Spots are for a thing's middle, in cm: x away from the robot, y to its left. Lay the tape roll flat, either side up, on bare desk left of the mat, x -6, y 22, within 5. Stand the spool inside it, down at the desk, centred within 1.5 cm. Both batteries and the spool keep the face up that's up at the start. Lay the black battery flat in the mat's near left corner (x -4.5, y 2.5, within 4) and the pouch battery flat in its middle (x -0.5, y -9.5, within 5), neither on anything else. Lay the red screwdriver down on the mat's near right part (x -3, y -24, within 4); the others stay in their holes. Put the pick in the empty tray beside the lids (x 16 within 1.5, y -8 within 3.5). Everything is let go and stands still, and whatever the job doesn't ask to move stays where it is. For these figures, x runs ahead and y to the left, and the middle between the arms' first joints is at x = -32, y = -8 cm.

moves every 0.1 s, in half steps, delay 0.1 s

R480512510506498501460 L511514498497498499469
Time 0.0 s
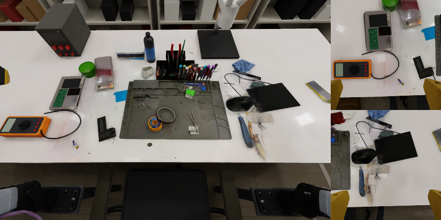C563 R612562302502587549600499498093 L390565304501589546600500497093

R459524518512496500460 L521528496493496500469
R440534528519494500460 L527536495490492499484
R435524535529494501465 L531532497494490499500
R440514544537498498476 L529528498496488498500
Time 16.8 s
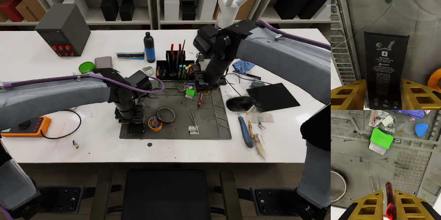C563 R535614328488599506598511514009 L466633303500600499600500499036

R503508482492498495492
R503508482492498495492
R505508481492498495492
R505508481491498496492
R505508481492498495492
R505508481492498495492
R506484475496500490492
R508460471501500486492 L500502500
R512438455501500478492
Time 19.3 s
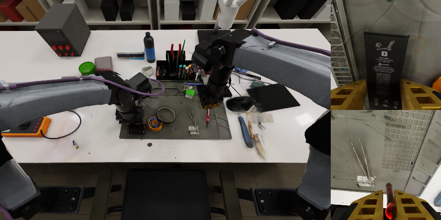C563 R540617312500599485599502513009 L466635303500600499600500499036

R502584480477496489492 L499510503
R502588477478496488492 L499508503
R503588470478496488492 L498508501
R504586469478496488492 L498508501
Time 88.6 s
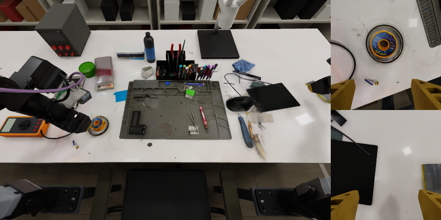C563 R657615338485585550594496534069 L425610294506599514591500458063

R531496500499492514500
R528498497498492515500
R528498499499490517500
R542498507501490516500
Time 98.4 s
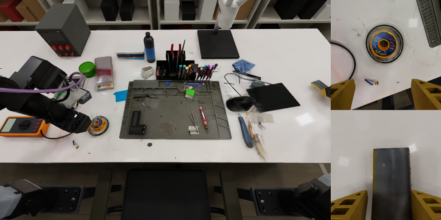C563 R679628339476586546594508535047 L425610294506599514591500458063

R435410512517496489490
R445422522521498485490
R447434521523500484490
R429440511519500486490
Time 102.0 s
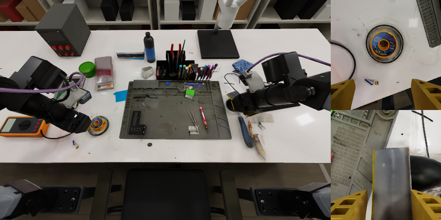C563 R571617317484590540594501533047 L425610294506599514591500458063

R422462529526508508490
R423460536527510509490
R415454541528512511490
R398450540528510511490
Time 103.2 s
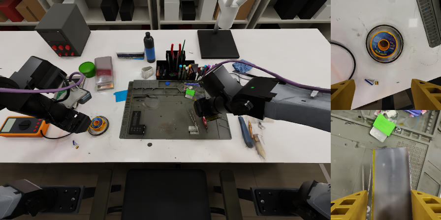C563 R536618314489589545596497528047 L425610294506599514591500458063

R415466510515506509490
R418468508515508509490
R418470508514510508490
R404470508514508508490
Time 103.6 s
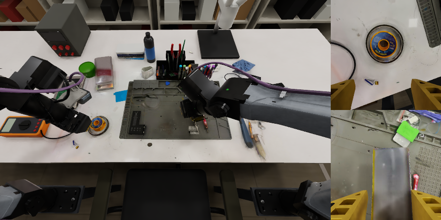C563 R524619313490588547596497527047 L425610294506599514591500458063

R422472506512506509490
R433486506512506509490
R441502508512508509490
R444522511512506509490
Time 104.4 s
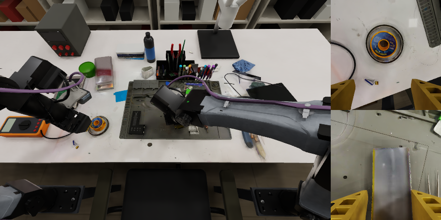C563 R510630310495589545597494524047 L425610294506599514591500458063

R459508521518502517490
R466516517516500514490
R471514513515500512490
R474508511515500512490
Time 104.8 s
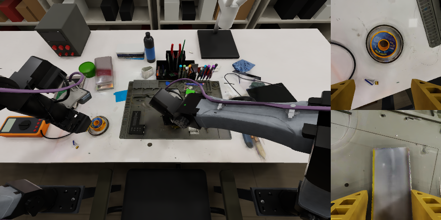C563 R508633312493588548597495523047 L425610294506599514591500458063

R477510509511500510490
R480514505510498508490
R483520503509498506490
R484524501506498506490
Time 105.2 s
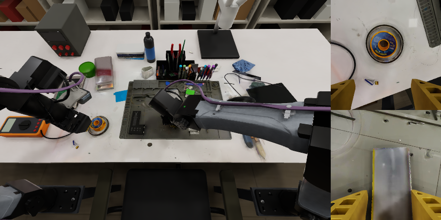C563 R506634313491586550598497522047 L425610294506599514591500458063

R487528498505498504490
R489526497
R491526494
R493524493
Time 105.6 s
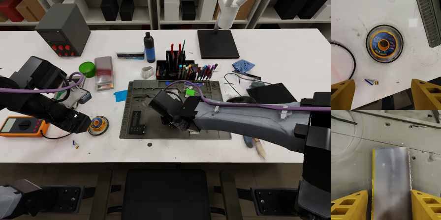C563 R505634314490585552598499521047 L425610294506599514591500458063

R495524491
R495524491
R495524491
R495524491
R495524491
R496522490
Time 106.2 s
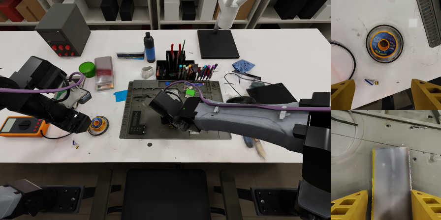C563 R505634314489584553598499521047 L425610294506599514591500458063

R496522490
R498520489
R498520489
R499520487496496498490
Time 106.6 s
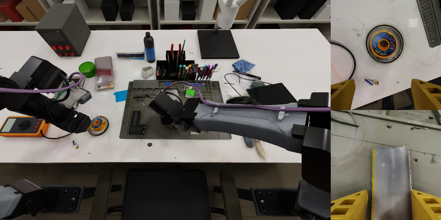C563 R505634315489583554598499521047 L425610294506599514591500458063

R500520488496496498490
R500520488496496498516
R499520487496496498516
R499520487494496499511
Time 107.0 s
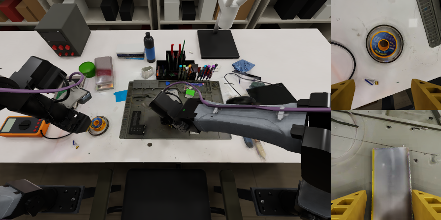C563 R505635315489583555598499521056 L425610294506599514591500458063

R499520487494496499500
R499520487493496497500
R499520487493496497500
R499496487494496499500
R497470488494496499500
R498426489494496499500
R496384490494496499500
R499342491
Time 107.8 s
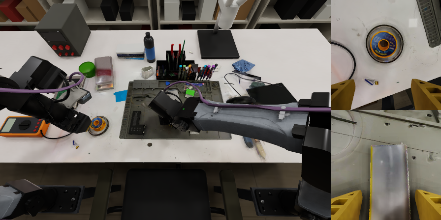C563 R506634314492585552598497521061 L425610294506599514591500458063

R495354496505498509500
R504334491507498512500
R514324484507498512500
R507346489507498512500
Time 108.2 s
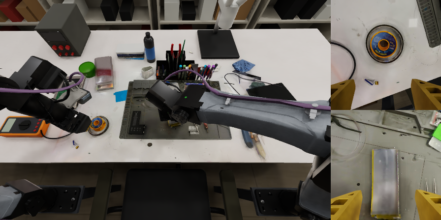C563 R507622312495587549598494521061 L425610294506599514591500458063

R511334484508500514500
R515348482508500514500
R516354481507500512500
R512378485508500514500
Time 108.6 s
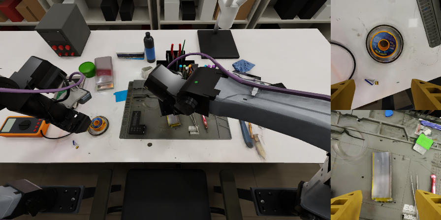C563 R509608311495587549597494521061 L425610294506599514591500458063

R505400490509500515500
R503420493508500514500
R500424496509500515500
R496422498511500517500
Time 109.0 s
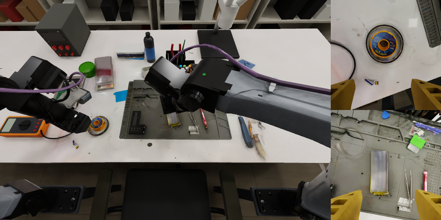C563 R510603310496587549597493521061 L425610294506599514591500458063

R493422500513500518500
R493422500513500518500
R493422500512500519500
R493422500512500519500
R493422500513500518500
R493422500513500518500
R493422500512500519500
R494422501512500519500
R494422501513500518500
R494422501513500518500
R494422501512500519500
R494422501512500519500
R494422501513500518500
R494422501513500518500
R493422500512500519500
R494422501512500519500
R494422501513500518500
R494422501513500518500
R494422501512500519500
R494422501512500519500
R494422501513500518500
R494422501513500518500
R494422501512500519500
R494422501512500519500
R494422501513500518500
R494422501513500518500
R494422501512500519500
R494422501512500519500
R494422501513500518500
R494422501513500518500
R494422501512500519500
R494422501512500519500
R494422501513500518500
R494422501513500518500
R494422501512500519500
R494422501512500519500
R493422500513500518500
R493422500513500518500
R494422501512500519500
R494422501512500519500
R494422501513500518500
R494422501513500518500
R494422501512500519500
R494422501512500519500
R494422501513500518500
R494422501513500518500
R494422501512500519500
R494422501512500519500
R494422501513500518500
R494422501513500518500
R494422501512500519500
R494422501512500519500
R494422501513500518500
R494422501513500518500
R494422501512500519500
R494422501512500519500
R494422501513500518500
R494422501513500518500
R494422501512500519500
R494422501512500519500
R494422501513500518500
R494422501513500518500
R494422501512500519500
R494422501512500519500
R494422501513500518500
R494422501513500518500
R494422501512500519500
R494422501512500519500
R494422501513500518500
R494422501513500518500
R494422501513500518500
R494422501512500519500
R494422501512500519500
R494426501512500516500
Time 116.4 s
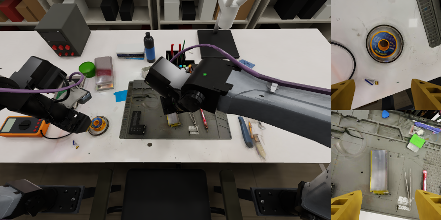C563 R510603309495587549597493522061 L425610294506599514591500458063

R494434501509500515500
R494438501509500515500
R494438501508500514500
R494440501508500514500
R494440501508500514500
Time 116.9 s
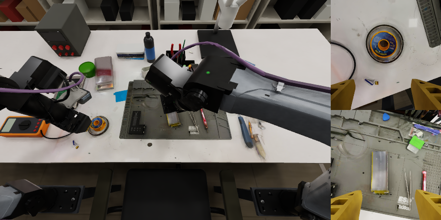C563 R510601309494587549597494522061 L425610294506599514591500458063

R496444500508500514500
R496444500508500514500
R496444500508500514500
R496444500508500514500
R496444500508500514500
R496444500508500514500
R496444500508500514500
R496444500508500514500
R496448500507500512500
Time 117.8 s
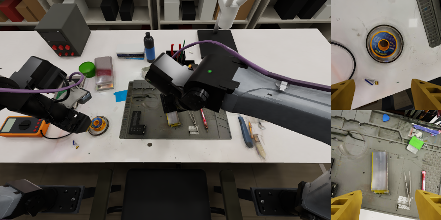C563 R510599309494587550598495522061 L425610294506599514591500458063

R496462500506500510500
R497482499
hold
R497506499
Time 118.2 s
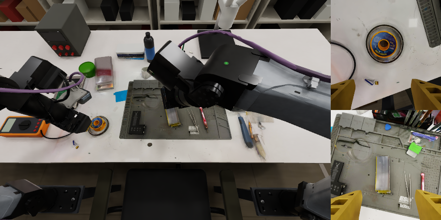C563 R510593309489584553598499521061 L425610294506599514591500458063

R497506499
R498506501
R498506501
R498506501
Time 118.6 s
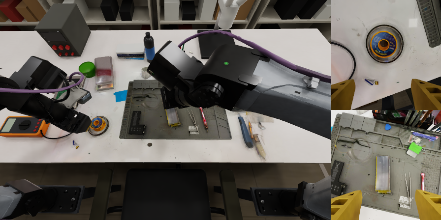C563 R510593309489584553598499521061 L425610294506599514591500458063

R498506501
R498506501
R498506501
R498506501
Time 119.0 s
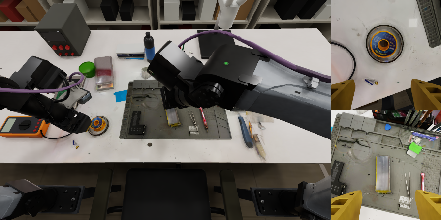C563 R510593309489584553598499521061 L425610294506599514591500458063

R498506501
R498506501
R498506501
R498506501
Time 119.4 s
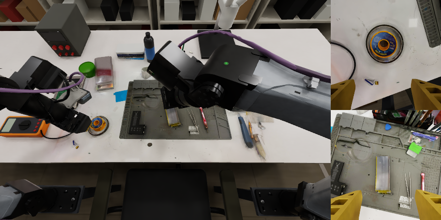C563 R510593309489584553598499521061 L425610294506599514591500458063

R498506501
R498506501
R498506501
R498506501
R498506501
R498504501
done
